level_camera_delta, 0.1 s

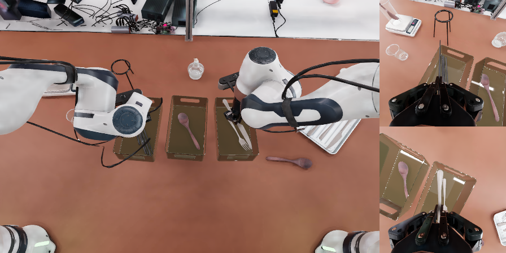R 199 848 452, 0 100 -1, 91 0 41, 10. L -195 845 436, -17 88 44, 94 1 34, 6. Camera 961, 2 89 45, 100 -2 0

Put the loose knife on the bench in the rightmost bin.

R493543511502503500490 L506541501500499499495
